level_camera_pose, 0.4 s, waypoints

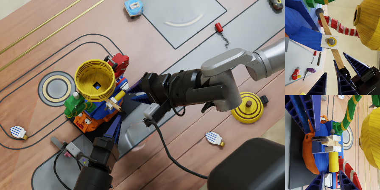R -33 1051 378, -79 61 4, -51 -70 50, 24. L -67 1067 312, 27 9 96, -11 -99 12, 17. Camera 1201, 0 94 34, 100 0 0
R492763345421561504449430550024 L483767328527509596489401512017

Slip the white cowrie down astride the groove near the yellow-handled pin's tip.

R497759347423564507456440566022 L481769324535516592507401514022
